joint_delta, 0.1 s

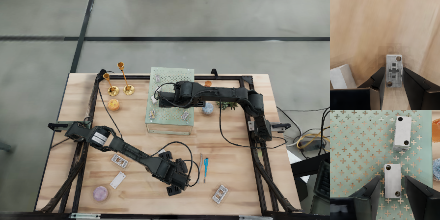R joints -7 120 113 -81 29 82, 131 -65 173, 48 -2 -88, 0 -100 2, 28. L joints -25 140 115 -54 -11 -39, -185 -19 26, 10 -26 -96, -96 -26 -3, 20. Camera -310 10 1022, 42 1 -91, 1 -100 -1

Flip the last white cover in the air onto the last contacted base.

R480506535482499477499 L493470494494477493480
